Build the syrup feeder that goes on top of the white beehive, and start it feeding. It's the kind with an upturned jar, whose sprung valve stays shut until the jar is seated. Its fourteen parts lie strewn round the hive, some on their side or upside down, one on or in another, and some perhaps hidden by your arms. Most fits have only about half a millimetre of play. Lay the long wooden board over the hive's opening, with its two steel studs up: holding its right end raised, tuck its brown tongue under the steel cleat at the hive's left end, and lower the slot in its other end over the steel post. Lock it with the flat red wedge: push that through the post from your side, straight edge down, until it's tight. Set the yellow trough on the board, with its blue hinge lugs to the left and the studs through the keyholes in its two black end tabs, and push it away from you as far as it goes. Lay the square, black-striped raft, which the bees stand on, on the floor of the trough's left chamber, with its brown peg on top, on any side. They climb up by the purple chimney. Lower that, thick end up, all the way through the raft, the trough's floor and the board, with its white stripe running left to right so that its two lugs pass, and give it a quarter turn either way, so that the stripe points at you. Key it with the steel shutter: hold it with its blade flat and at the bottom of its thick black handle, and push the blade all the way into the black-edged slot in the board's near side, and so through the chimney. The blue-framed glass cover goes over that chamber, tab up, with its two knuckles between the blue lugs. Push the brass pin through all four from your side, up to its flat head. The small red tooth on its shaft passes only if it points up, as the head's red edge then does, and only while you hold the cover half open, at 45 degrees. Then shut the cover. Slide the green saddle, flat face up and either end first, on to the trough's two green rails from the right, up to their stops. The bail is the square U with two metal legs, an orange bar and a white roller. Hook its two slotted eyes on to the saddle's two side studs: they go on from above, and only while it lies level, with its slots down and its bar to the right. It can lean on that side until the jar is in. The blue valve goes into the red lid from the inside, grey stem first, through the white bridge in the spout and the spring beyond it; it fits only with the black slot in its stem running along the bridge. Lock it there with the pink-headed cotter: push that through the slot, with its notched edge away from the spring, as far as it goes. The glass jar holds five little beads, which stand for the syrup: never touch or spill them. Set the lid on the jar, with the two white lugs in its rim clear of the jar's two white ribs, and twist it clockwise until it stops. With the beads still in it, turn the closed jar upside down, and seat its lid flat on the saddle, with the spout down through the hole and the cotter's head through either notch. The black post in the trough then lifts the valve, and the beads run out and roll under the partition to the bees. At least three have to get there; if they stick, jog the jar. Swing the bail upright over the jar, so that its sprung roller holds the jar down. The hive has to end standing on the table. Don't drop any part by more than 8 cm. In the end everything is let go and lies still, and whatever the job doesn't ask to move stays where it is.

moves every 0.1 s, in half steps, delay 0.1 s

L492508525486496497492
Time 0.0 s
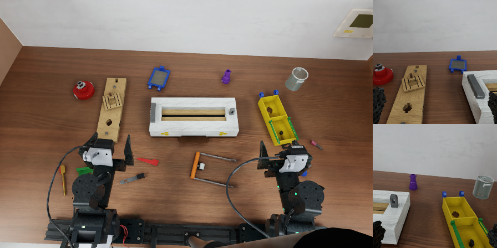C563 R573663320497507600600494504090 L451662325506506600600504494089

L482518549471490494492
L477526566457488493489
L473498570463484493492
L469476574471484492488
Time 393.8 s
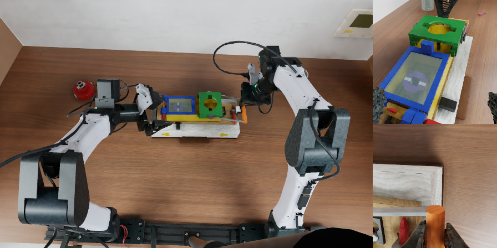C563 R556687367473595513596527501014 L490667349589537528530500405089

R500496498
R500494498
R500494498
R500494500
R500494500
R500494500
R500494500
R500494500
R500494500
R500494500
R500494500
R500496500
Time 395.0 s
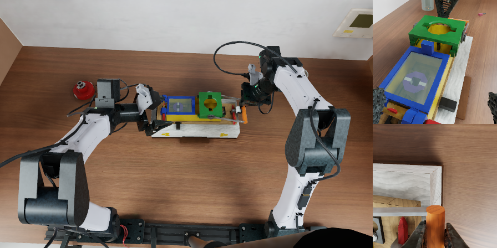C563 R557687367473595512596527500014 L490667349589537528530500405089

R500496500
R498496500
R498496502
R498496500
R498498502
R498500502
R498500502500500500522
R498500502500500500522
R500500502500500500517
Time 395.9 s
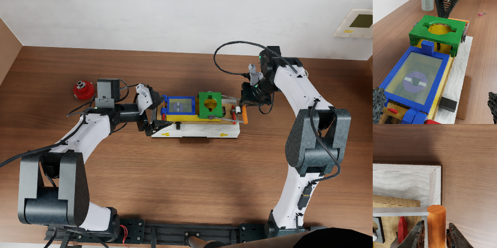C563 R557687366473596513596527499026 L490667349589537528530500405089

hold
hold
hold
R502494502 L473506508500498500500
R502490502 L443512514500494502500
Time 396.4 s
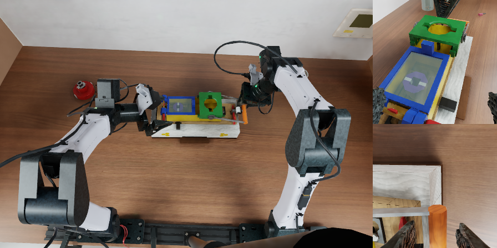C563 R557687366473596512596527498035 L490667348588538528530499405089

R504484504 L421514522504492502500
R503482508504496500500 L435504521510496501500
R503478510506496500500 L439502520512498499500
R503474510506496500500 L433502521512498499500
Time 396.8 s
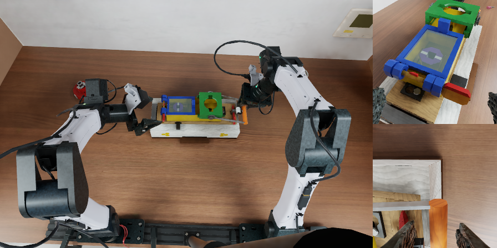C563 R557686365473596510596527498035 L480671351586541530535495407089

R505472510508496499500 L418508524510494499500
R505472512508496499500 L437504519512498501500
R512464505508500499500 L439504520514498501500
R518454501508502497500 L433504523512496501500
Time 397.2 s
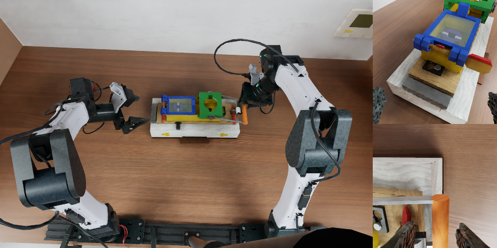C563 R557685364473596510596527498035 L469673354585542534539494408089

R524446496510504497500 L418510526510494501500
R522454502510502497500 L435506521510496501500
R529474486509510491500 L437508523514496501500
R538494469507520487500 L431508523512494501500
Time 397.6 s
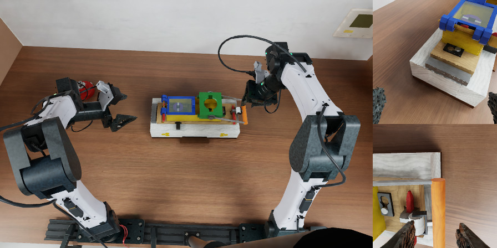C563 R559679363473596512596527497035 L458676357583543537543495410089

R547508450505526484500 L418514526508492501500
R543512461501526486500 L435510521508494501500
R545518459499528484500 L435512523510494503500
R547522454501530484500 L431514523508492501500
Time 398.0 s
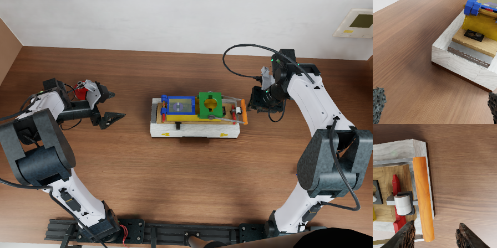C563 R563678357478596518597524490035 L447678360581543541547495412089

R554522442501532482500 L416520526506490502500
R547514458501528484500 L435516519504492502500
R547514458501528482500 L435516521504492504500
R549520454501530482500 L429518523504490504500
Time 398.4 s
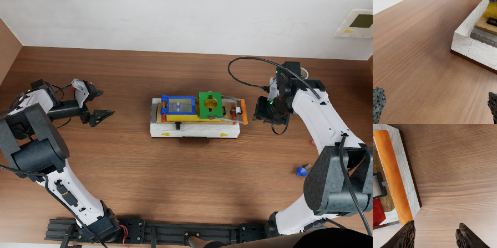C563 R568680348487597521596518477035 L436681365578543545551497414089

R554522442499534480500 L416524526502488504500
R547516458501528484500 L433524517500490502500
R547516458501530484500 L435524519500490504500
R549520452501532482500 L431524523500488504500
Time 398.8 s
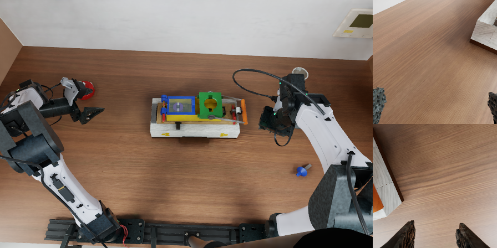C563 R573681340496597524593513465035 L425684369575544550556498417089

R554522440501534480500 L418528528500486504500
R547516456501528482500 L433526517498488502500
R547516456501528482500 L435528517496486500500
R551520452501530482500 L431528523496486500500
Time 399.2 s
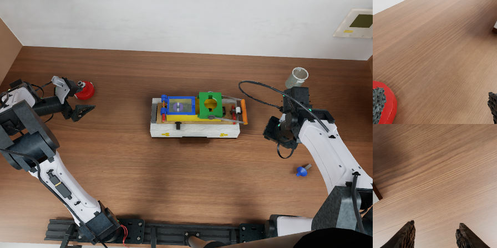C563 R578683332505597525588508454035 L414688374570546554561501420089

R556522440499534480500 L420532528496482500500
R547516454499530482500 L435530519496486500500
R547516456501530482500 L437532521494484500500
R550518448501532482500 L432534531496482500500
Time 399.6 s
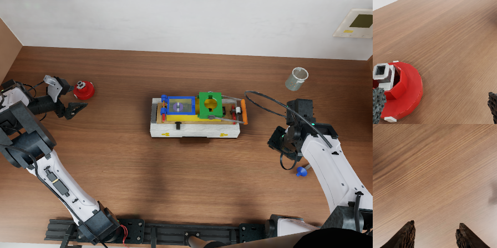C563 R583685324513596524583503444035 L406692377567547558565501424089

R556520438501534480500 L425542538494478500500
R545516455501528482500 L439536522494480498500
R547516452501528480500 L469534520492486497500
R548518448499530480500 L492528523494490496500
